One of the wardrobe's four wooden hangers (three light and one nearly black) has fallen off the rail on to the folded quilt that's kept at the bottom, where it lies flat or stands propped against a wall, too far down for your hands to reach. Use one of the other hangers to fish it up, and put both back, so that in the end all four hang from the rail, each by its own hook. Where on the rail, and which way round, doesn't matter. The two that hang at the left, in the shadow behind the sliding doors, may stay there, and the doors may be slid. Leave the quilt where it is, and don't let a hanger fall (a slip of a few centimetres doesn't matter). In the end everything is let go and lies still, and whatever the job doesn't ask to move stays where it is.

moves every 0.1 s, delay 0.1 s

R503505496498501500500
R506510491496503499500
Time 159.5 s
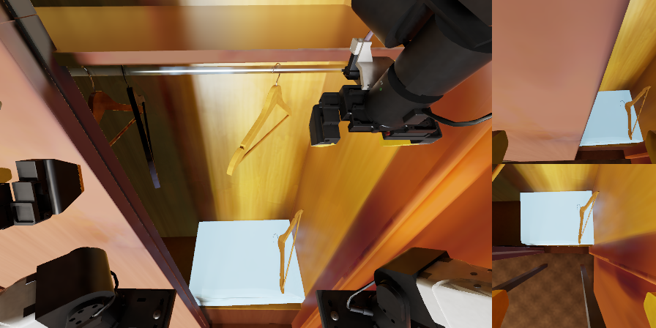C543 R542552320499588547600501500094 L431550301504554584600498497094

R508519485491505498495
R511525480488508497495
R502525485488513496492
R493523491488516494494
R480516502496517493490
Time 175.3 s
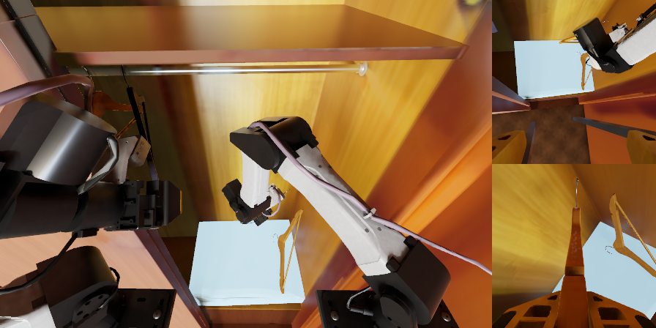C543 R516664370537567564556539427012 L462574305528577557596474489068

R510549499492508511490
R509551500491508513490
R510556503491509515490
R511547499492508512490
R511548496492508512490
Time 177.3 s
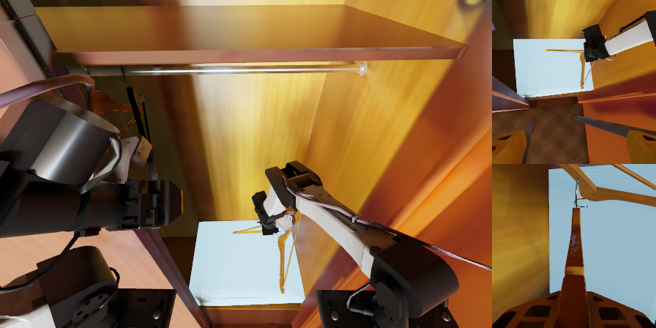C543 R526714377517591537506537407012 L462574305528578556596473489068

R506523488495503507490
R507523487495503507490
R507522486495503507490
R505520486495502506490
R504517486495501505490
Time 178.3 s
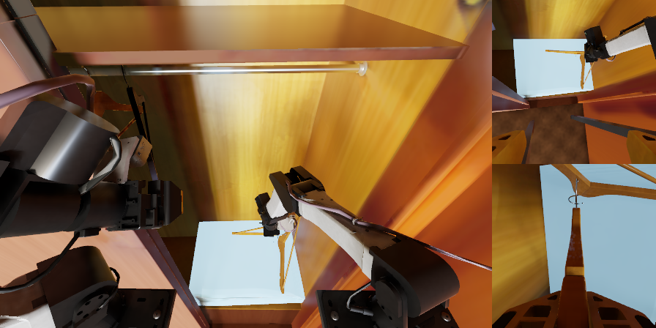C543 R528718377514593534501535406012 L462574305528578556596473489068

R501509491498500502490
R499503497
R497499503
R498497505
R498497505
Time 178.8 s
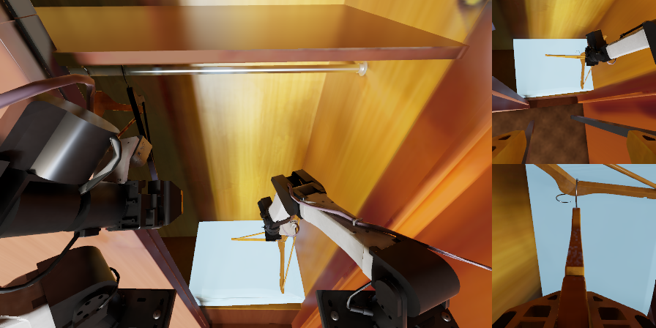C543 R529722373512594531500532405012 L462574305528578556596473489068

R499498503
R499498502
R499498502
R499498502
R499498502
R499498502
R500498502
R500498502
R500498502
hold
R500499502
hold
R507501501500499499490
R515503500
R522506500499498499490
R529509496497498498490
R530511493496496498490
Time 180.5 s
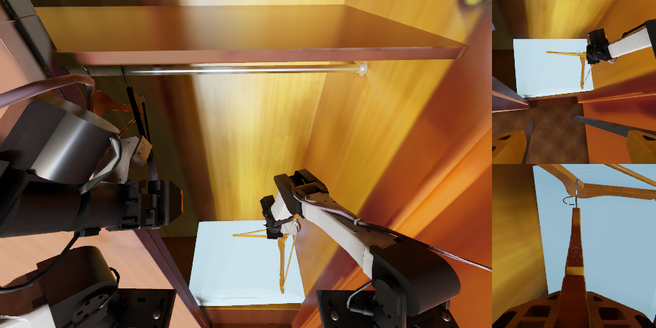C543 R532721376512593534499534406012 L462574305528578556596473489068

R527513491496495499490
R519508494496495500490
R512504497497495500490
R507499498496496500490
R505494499495496499490
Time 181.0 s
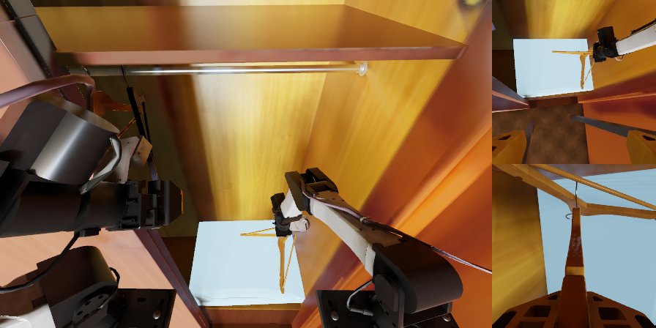C543 R541721378514593533501533406012 L462574305528578556596473489068

R504494497494497499490
R503493498495497499490
R502492500496498499490
R502492499496498499490
R503493497496499499490
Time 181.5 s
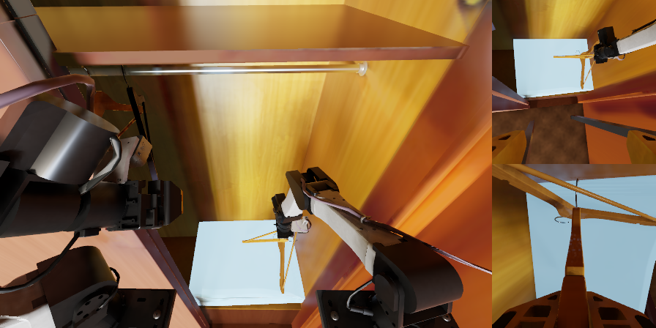C543 R542721375515595527503527404012 L462574305528578556596473489068

R503494498497499499490
R502494500
R502493502
R502493502
R501493503
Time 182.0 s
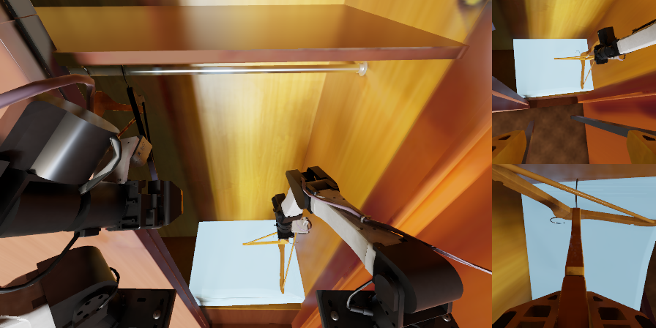C543 R542721373515596525503525403012 L462574305528578556596473489068

R501493504
R501494505
R501496504
R502499500
R502501497
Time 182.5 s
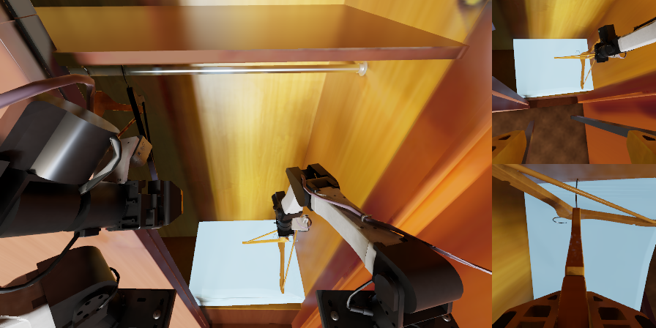C543 R542719375515596525504525403012 L462574305528578556596473489068

R501502496
R500501498
hold
hold
R499496502499500499490
R499491504
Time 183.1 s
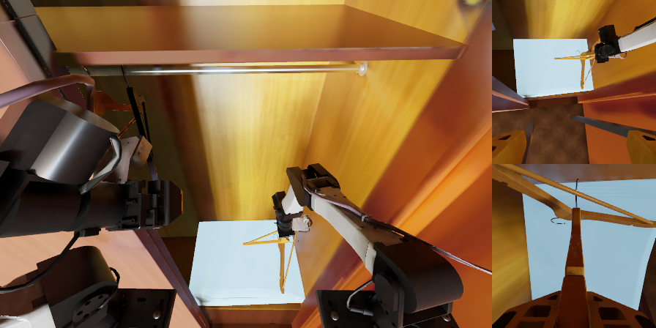C543 R543720374516596524504523403012 L462574305528578556596473489068

R497482510499500498490
R494475517500500497490
R492472521501499496490
R492472521502499496490
R490474516501499497490
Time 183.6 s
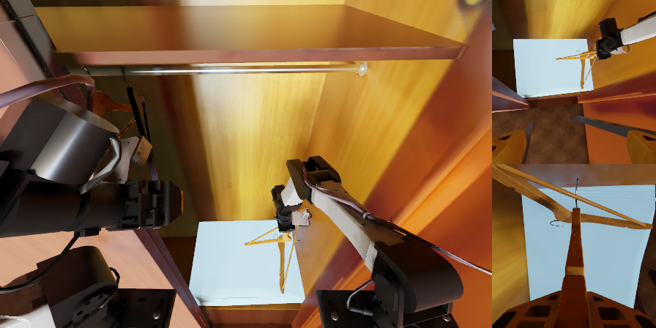C543 R543713377519596520505520402012 L462574305528578556596473489068

R488476513500499497490
R488478512
R487478514502499498490
R487476517503499498490
R487475518503499498490
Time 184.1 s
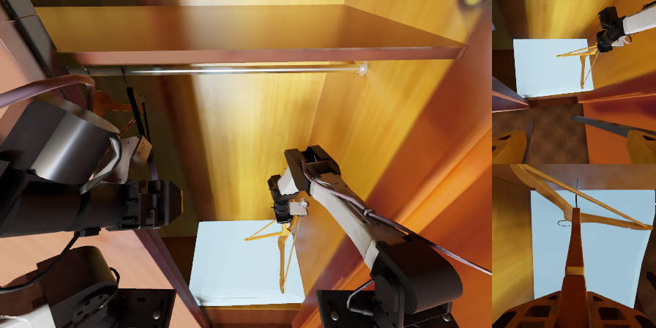C543 R541704382521596519507518402012 L462574305528578556596473489068

R487474519503500498490
R488474518503500498490
R488474518503500498490
R487472521504500498490
R488471525505500498490
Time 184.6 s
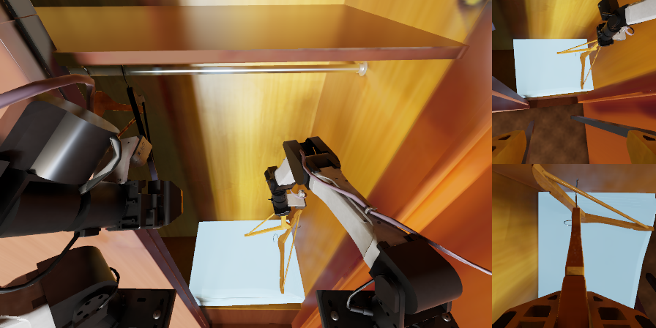C543 R539696385523596518509517402012 L462574305528578556596473489068

R489471528507500498490
R489470529507500499490
R489469529507499499490
R486467527506498499490
R485466524504497499490
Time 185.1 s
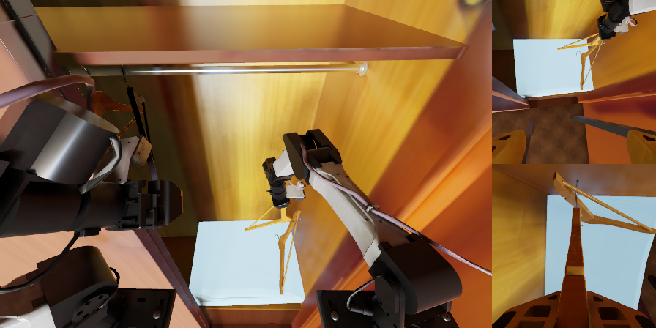C543 R538688390525595520509518402012 L462574305528578556596473489068

R482464517501497499490
R479463511500496499490
R477464505498496499490
R476465501498497499490
R476466497497497498490
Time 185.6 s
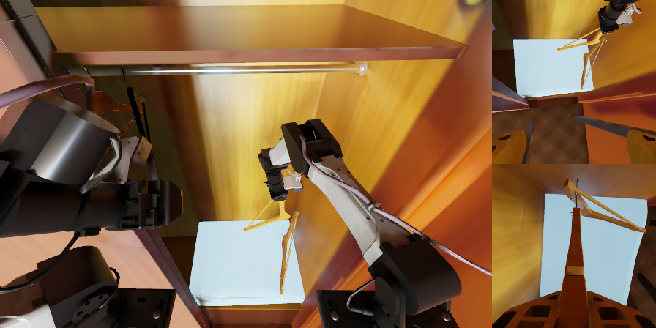C543 R534678390527595514513511401012 L462574305528578556596473489068

R477468494496497498490
R478469490495496498490
R479471488495496499490
R478472486494496499490
R477474483493496500490
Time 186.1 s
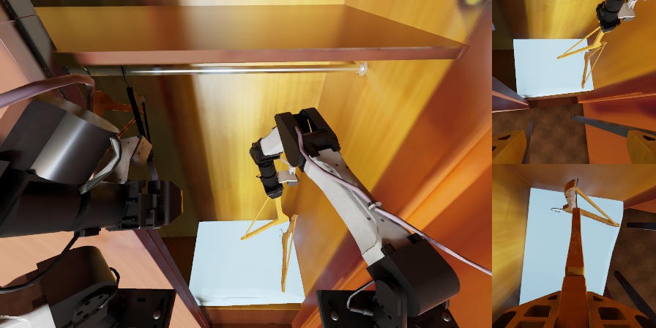C543 R528667384529596504519498402012 L462574305528578556596473489068

R475478480493496500490
R474480478493496501490
R474479478493495501490
R474477477492495500490
R473473481494494500490
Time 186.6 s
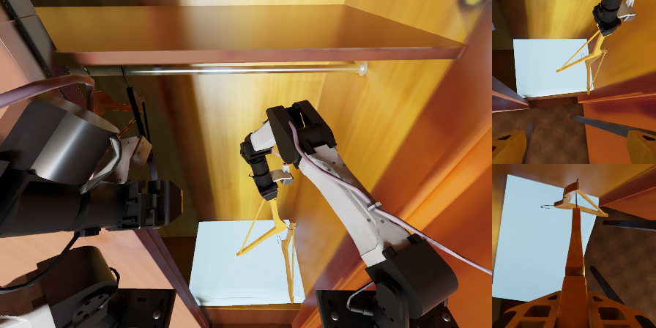C543 R522660374531595493525484404012 L462574305528578556596473489068

R473470485495493500490
R473467490497492501490
R474466491498491501490
R477471495499491501490
R482476494499492500490
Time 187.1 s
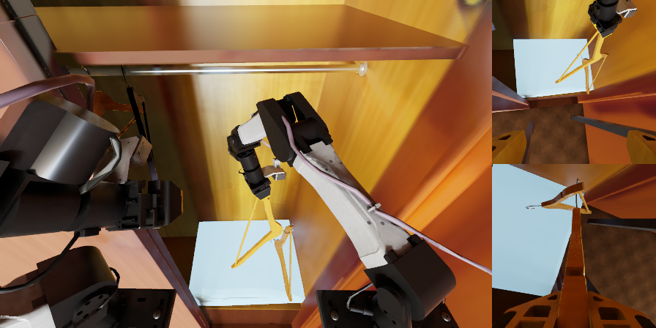C543 R514649368533594488533477409012 L462574305528578556596473489068

R488485496499495500490
R492492498500497500490
R494494499
R494494500
R494494500
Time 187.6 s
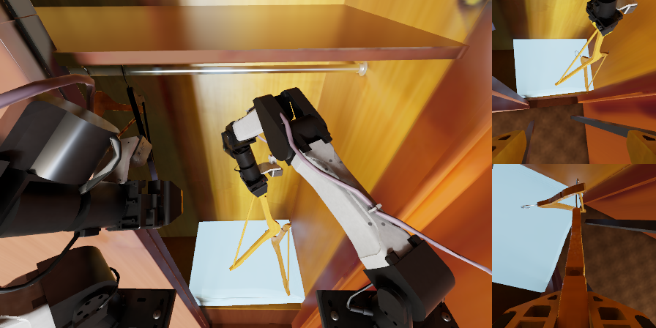C543 R512646367534593488537475410012 L462574305528578556596473489068

R494494500
R494494500
R495495501
R497497501
hold
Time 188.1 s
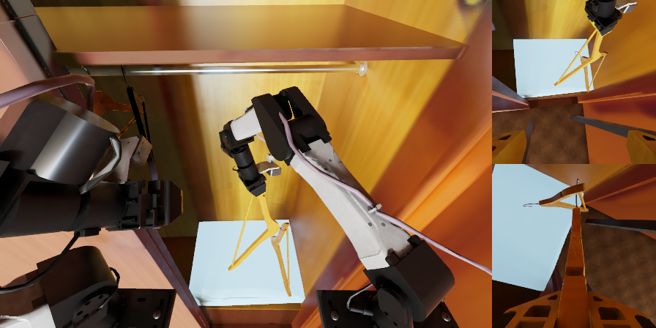C543 R510644367534594489538476411012 L462574305528578556596473489068

hold
hold
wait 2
R498500497500499499490
R496500494
R492499487501497498490
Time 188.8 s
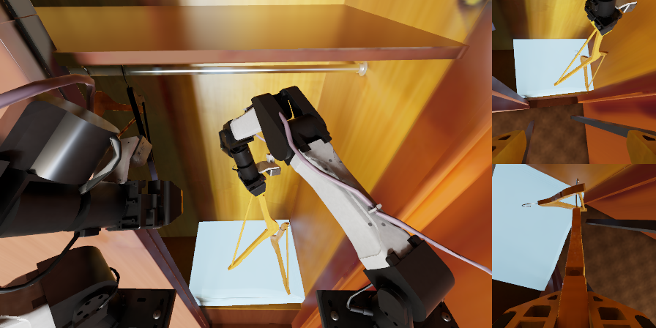C543 R510644367534594489539476411012 L462574305528578556596473489068

R489499481501496497490
R484500474502495496490
R481501470503495496490
R481502466504494496490
R481501465504494496490
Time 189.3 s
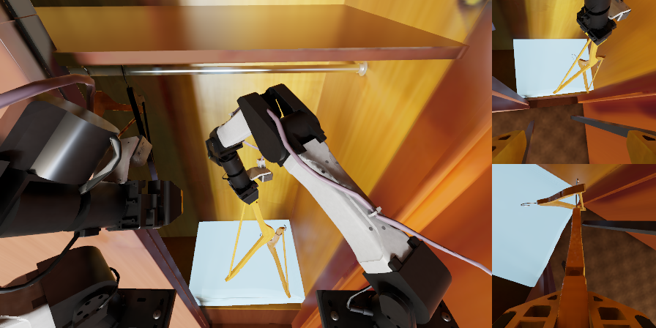C543 R503643357537593492546475415012 L462574305528578556596473489068

R487501472504496496490
R489500472505497496490
R489500471506496497490
R491500473505497497490
R493494471505495498490
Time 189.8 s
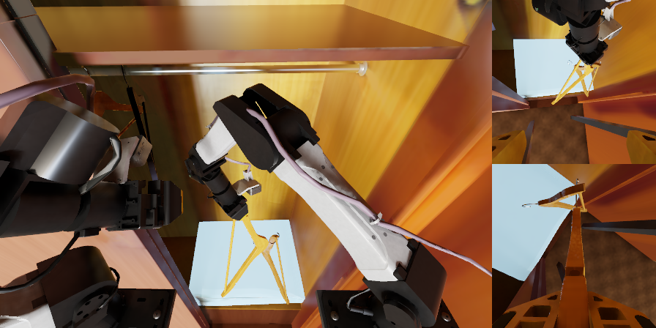C543 R495642343539592499554476419012 L462574305528578556596473489068

R496488470506494498490
R499487475505495498490
R505479482506494500490
R513474488505495502490
R518474491504495500490
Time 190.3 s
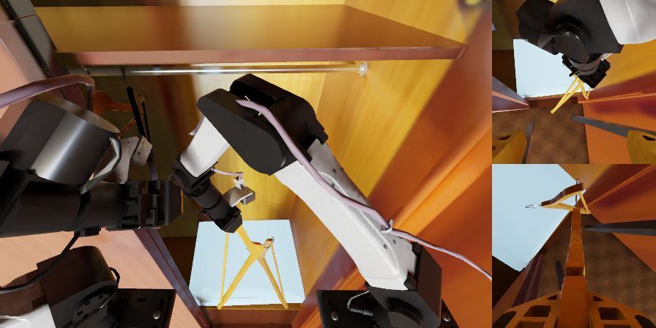C543 R492636332537593507562480424012 L462574305528578556596473489068

R518472495504494501490
R520472496504492501490
R521475495503493501490
R522474498503493501490 L503505502498499499500
R525474499503493502490 L507510503496498499500
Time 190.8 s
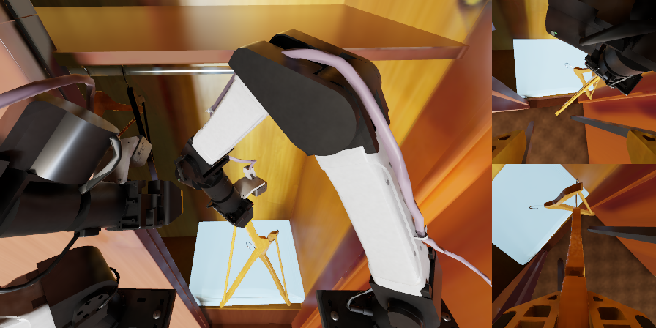C543 R498621328532594513568487428012 L462574305528578557596473489068

R524477499502493501490 L509513503495499499500
R526475501503493502490 L513525504491496498500
R527474500503493502490 L517535505487494496500
R526477499503494501490 L517539503485494496500
R524478500503494502490 L517542501484493495500
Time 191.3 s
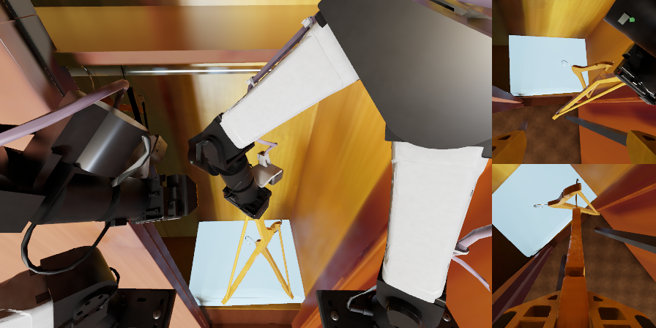C543 R505607326523595519575495434012 L467579310528579554595470495068

R525480498502494501490 L519543501484492493500
R528479497502494501490 L519546501483491493500
R525481497502494501490 L519548499482490492495
R524483497502494501490 L519547498482489490495
R521487497501494501490 L515544496483489490500
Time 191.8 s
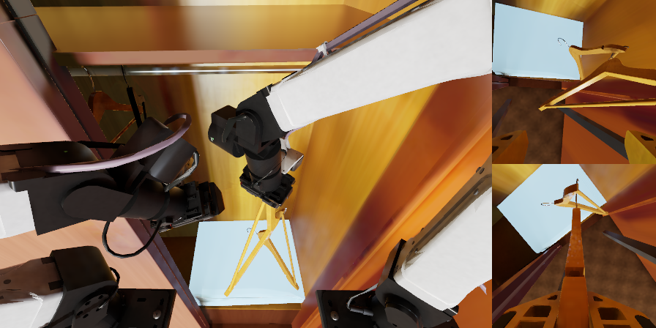C543 R513595325515595526580504440012 L477593315531584545592462509065

R519491497500495500490 L513544493482489490500
R516493497500495500490 L512545492482489490500
R514497497499496500490 L510543491482490491500
R512499497 L508544488481489491500
R510501498499498499490 L509544487481488490500
